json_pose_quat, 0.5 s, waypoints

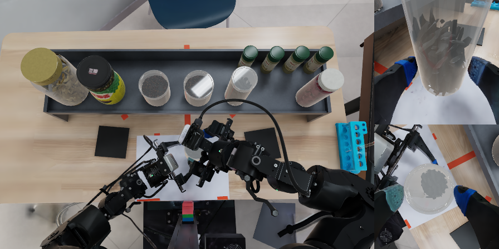R 229 -27 196, 24 46 -86, 88 -47 0, 61. L 228 -20 94, 47 -86 -17, -88 -48 -2, 60. Camera 153 -7 848, 20 0 -98, -3 -100 -1
{"right": {"position": [0.229, -0.027, 0.196], "rotation": [0.137, -0.825, -0.498, -0.230], "gripper": 0.061}, "left": {"position": [0.228, -0.020, 0.094], "rotation": [0.325, 0.654, -0.394, 0.558], "gripper": 0.060}}

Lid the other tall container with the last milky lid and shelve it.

{"right": {"position": [0.226, -0.027, 0.195], "rotation": [0.120, -0.851, -0.456, -0.232], "gripper": 0.046}, "left": {"position": [0.226, -0.023, 0.095], "rotation": [0.295, 0.676, -0.349, 0.578], "gripper": 0.045}}
